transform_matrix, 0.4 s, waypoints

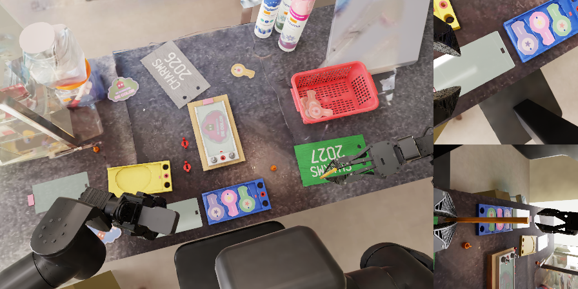R 229 -255 104, 1 87 -49, 100 -1 0, 6. L 230 188 66, -14 -25 -96, -88 48 0, 44. Camera 166 54 931, 25 -6 -97, -25 -97 0
right matrix: 0.002 1.000 0.008 0.229 0.489 -0.008 0.872 -0.255 0.873 0.002 -0.489 0.104; gripper: 0.006
left matrix: -0.461 -0.877 -0.136 0.230 -0.841 0.480 -0.250 0.188 0.284 0.000 -0.959 0.066; gripper: 0.044

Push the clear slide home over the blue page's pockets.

right matrix: 0.001 1.000 0.006 0.229 0.488 -0.006 0.873 -0.255 0.873 0.002 -0.488 0.104; gripper: 0.000
left matrix: -0.010 -1.000 -0.003 0.233 -0.908 0.011 -0.419 0.255 0.419 -0.002 -0.908 0.050
